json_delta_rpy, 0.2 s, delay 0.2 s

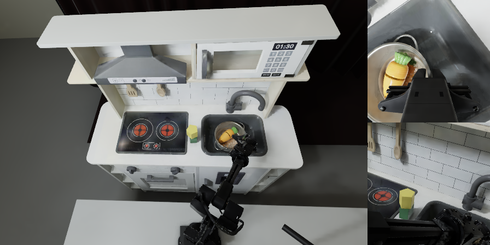R 334 -187 36, 51 -17 -84, -55 -82 -17, 9. Camera 0 0 775, 50 5 -86, -1 -100 -7

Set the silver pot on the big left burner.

{"arm": {"position": {"x": -2.7, "y": 1.6, "z": 23.0}, "rotation": {"roll": 0.3, "pitch": 0.7, "yaw": 0.2}, "grip": 0.00}}
